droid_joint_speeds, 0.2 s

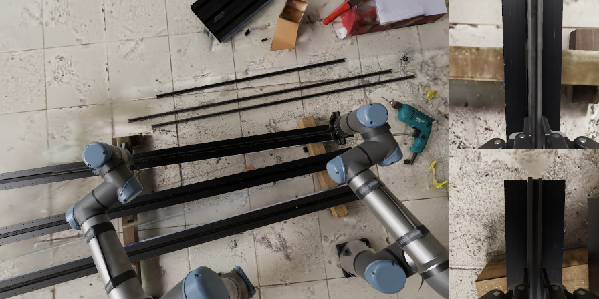R joints -75 -104 -106 -59 91 109, 557 -317 127, 0 2 -100, -100 8 0, 14. L joints -64 -113 -90 -67 91 -59, 620 495 146, 0 1 -100, 100 -8 0, 14. Camera 487 147 1198, 9 -2 -100, -23 -97 0

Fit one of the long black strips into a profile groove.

[0.00, -0.01, -0.03, 0.03, 0.00, 0.00, 1.00, 0.00, 0.00, -0.02, 0.03, 0.00, 0.00, 1.00]
